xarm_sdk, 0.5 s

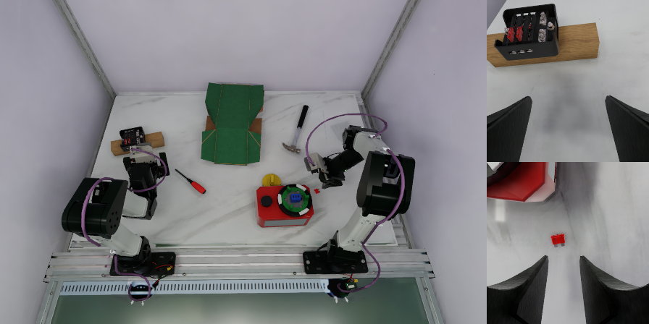R 270 -298 60, -8 53 -84, 99 14 -1, 37. L 353 330 77, 95 23 -22, 21 -97 -9, 84. Camera -184 -6 960, 51 -1 -86, -1 -100 0
right.set_servo_cartesian([269.9, -298.1, 59.8, -179.3, -32.6, 97.7])
right.set_gripper_position(373)
left.set_servo_cartesian([352.5, 329.8, 77.1, -158.0, -76.2, -9.2])
left.set_gripper_position(850)

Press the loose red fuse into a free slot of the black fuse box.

right.set_servo_cartesian([262.5, -292.0, 31.4, -178.9, -34.2, 98.2])
right.set_gripper_position(368)
left.set_servo_cartesian([352.6, 329.8, 77.3, -158.0, -76.2, -9.2])
